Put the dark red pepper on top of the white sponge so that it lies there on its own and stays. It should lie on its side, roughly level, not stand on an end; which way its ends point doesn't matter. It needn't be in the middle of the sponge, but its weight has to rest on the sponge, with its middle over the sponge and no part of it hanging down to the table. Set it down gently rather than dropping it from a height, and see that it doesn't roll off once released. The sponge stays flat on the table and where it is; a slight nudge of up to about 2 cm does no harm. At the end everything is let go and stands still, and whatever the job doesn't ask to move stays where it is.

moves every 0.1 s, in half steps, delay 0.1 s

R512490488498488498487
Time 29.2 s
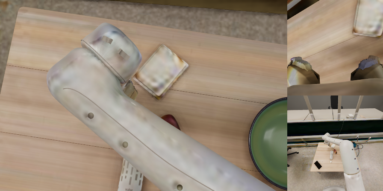C581 R484696292491598519582518446118e540595205

R525482476495478495487
R554470453495472493480
R573464434495466493485
R595470423493462493480
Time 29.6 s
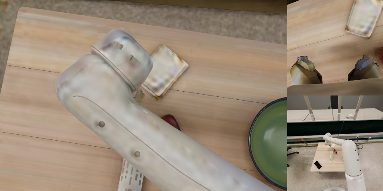C581 R492692282493599513593512466092e546591200

R601482418493460493486
R603506417493462491480
R601522418493462491486
R582544431493464491491
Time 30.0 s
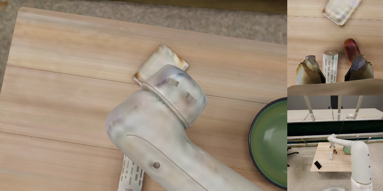C581 R511693265496600506600504498065e558586190

R566558445495466493500
R540552468495468493500
R527542480495474493500
R509524493497486496500
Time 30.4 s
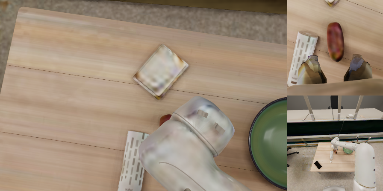C581 R521702258500600502598500521062e563587186

R502510498
hold
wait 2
R500518500
R498534500
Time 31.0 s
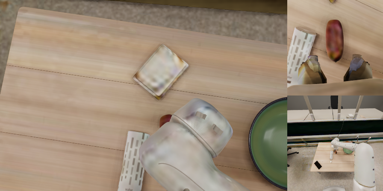C581 R521704257500600502597499523062e563588187

R498548498
R498552498
R497542496
R498530498
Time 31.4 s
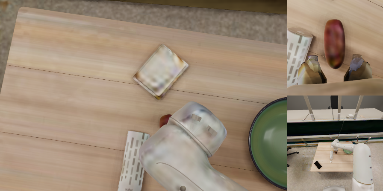C581 R520713257500600501597499523062e563592189

R500520500
R500514500
R500508500
hold
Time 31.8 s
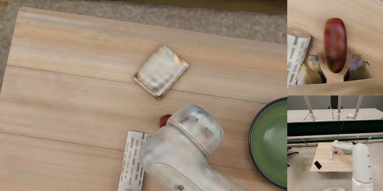C581 R520716257500600501597499523062e563594190

hold
hold
R500500500500500500460
R500500500500500500460
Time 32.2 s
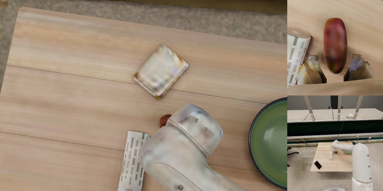C581 R520716257500600501597499523047e563595191

R500500500500500500460
R500500500500500500464
R500500500500500500465
R500500500500500500465
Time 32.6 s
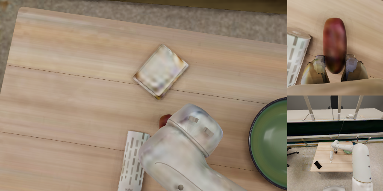C581 R520716257500600501597499523036e563594190

R500478502
R501456504
R495416523
R494390539502502502490
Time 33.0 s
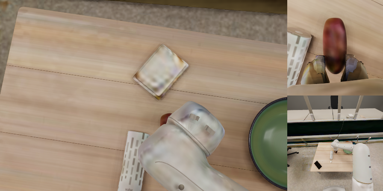C581 R521708258501600500597499523035e562591190

R485394575506500501490
R481412598506500501490
R475456615506500501490
R472492622
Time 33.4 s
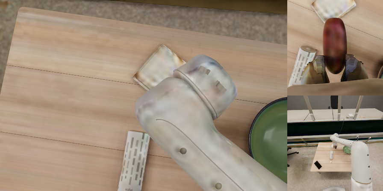C581 R520690278501600506598498522035e555590194

R471538600502498500490
R470566582
R481564545500498500490
R487552520
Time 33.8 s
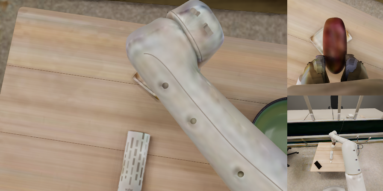C581 R516699296501600508597497522035e545599205

R497526507
R500510500
hold
hold
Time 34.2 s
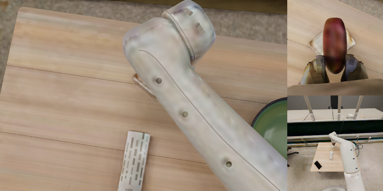C581 R516702297501600507597497522035e543603207

hold
R500514500
R500528498
R499538496
R500540498
R502534498
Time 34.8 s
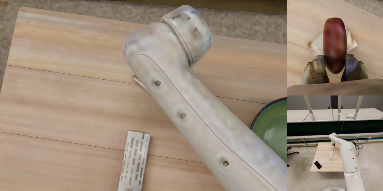C581 R516708297501600508597497522035e543605208

R500524498
R500514500
R500510500
R500506500
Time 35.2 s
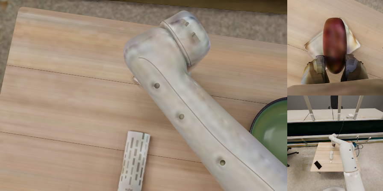C581 R516712296501600507597497523035e543607208

hold
hold
hold
R500500500502500500540
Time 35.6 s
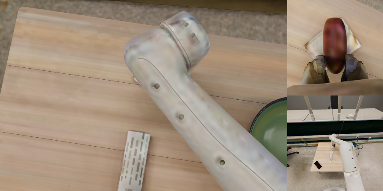C581 R516712296501600507597497522035e543608208

R500498500502500500540
R502496498500500500534
R502494500500500500514
R500478500
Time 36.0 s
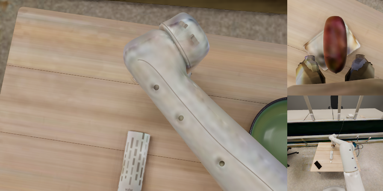C581 R516712296501600508597497522075e543607208

R498462500
R496430503
R496406501
R496398503
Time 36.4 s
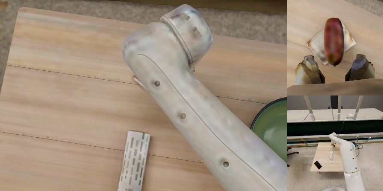C581 R516700296502600507597496522076e543602207

R496404503
R496430503
R494452503
R492476499
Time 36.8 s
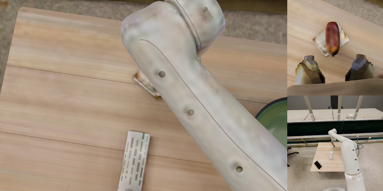C581 R517686296502600508597496522076e544595204

R494490499
R494498499
R494500499
R494500499
R494500499
R496500499
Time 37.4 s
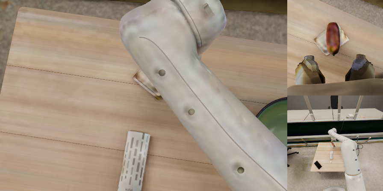C581 R517685297502600508597497522076e543593204

Re496490499
hold
hold
hold
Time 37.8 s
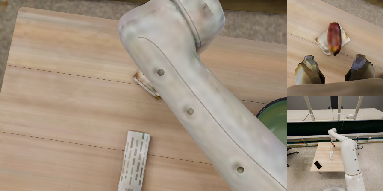C581 R516685296501600508597497523076e543593204

hold
hold
hold
hold
hold
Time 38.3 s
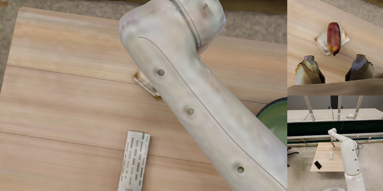C581 R516685296502600508597497523076e543593204

hold
hold
hold
hold
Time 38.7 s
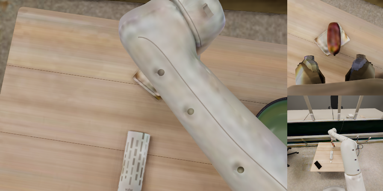C581 R516685296501600508597497523076e543593204

hold
hold
hold
hold
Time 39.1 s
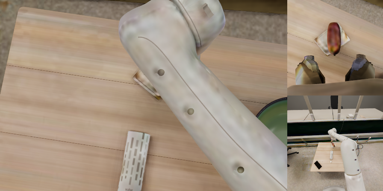C581 R516685296501600508597497523076e543593204

done
